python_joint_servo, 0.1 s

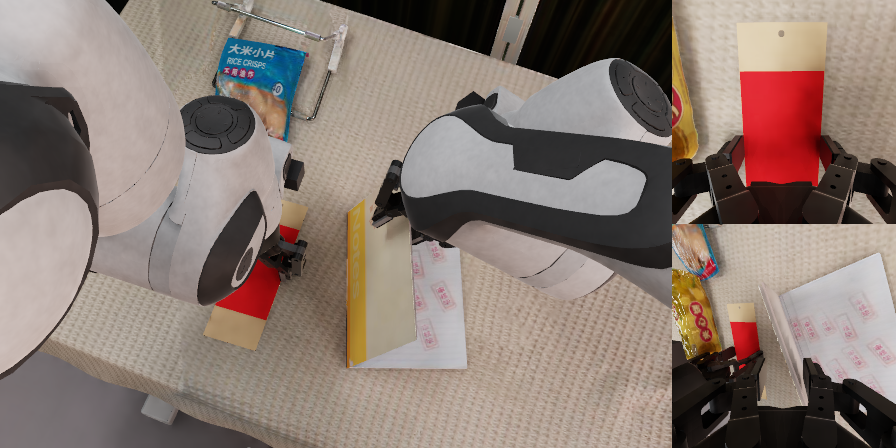R joints -33 19 63 -139 24 154 -39, 423 69 131, -9 47 -88, -1 -88 -47, 34. L joints -11 10 6 -162 -8 172 -46, 358 229 13, 0 -1 -100, 8 -100 1, 65. Camera 94 15 837, 39 16 -91, 37 -93 0
right.servo_j([-0.585, 0.330, 1.107, -2.421, 0.423, 2.687, -0.688])
right.gripper.move(0.034)
left.servo_j([-0.185, 0.175, 0.097, -2.829, -0.146, 3.002, -0.809])
left.gripper.move(0.065)

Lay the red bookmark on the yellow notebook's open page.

left.servo_j([-0.223, 0.098, 0.147, -2.846, -0.087, 2.938, -0.855])
left.gripper.move(0.051)
